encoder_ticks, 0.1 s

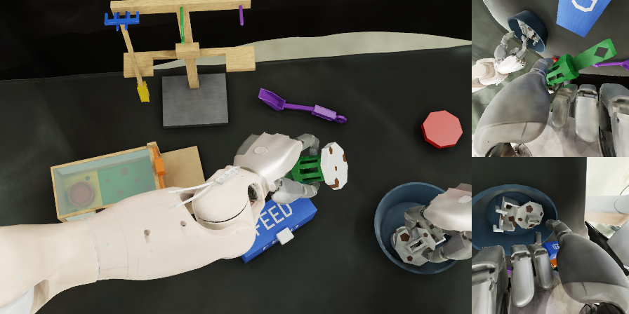R joints 149 -62 -105 107 -83 -13 16, 301 -330 80, -25 21 -94, -95 -23 20, 25, tips -45 -80 198, -42 -112 197, -22 -78 97, -3 -80 91, 16 -86 80. L joints 87 -18 -18 93 -72 -20 -31, 435 -149 151, -1 -57 -82, 99 -12 7, 41, tips -47 72 197, -46 125 198, -25 79 98, -3 80 93, 15 86 83. Camera 169 10 1055, 32 -4 -95, -12 -99 0
3740,1339,858,3266,1100,1898,2235,25,-45,-80,198,-42,-112,197,-22,-78,97,-3,-80,91,16,-86,80,3034,1839,1848,3104,1233,1823,1694,41,-47,72,197,-46,125,198,-25,79,98,-3,80,93,15,86,83

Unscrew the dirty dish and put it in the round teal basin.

3807,1392,826,3296,1208,1927,2238,38,-46,-77,199,-43,-116,198,-22,-78,97,-3,-80,91,16,-86,80,3031,1864,1820,3069,1222,1752,1710,23,-47,72,197,-46,125,198,-25,79,98,-3,80,93,15,86,83
